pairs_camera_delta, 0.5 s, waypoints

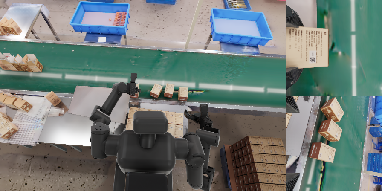R 365 93 1257, -18 -41 89, 98 -17 11, 108. L -76 -44 1482, 4 3 100, 99 10 -5, 69. Camera 1343, 1 -49 -87

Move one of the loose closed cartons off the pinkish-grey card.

L: position x=+34 y=-16 z=+16 rotation rx=-0.1 ry=+1.4 rz=+3.3 grip=-11
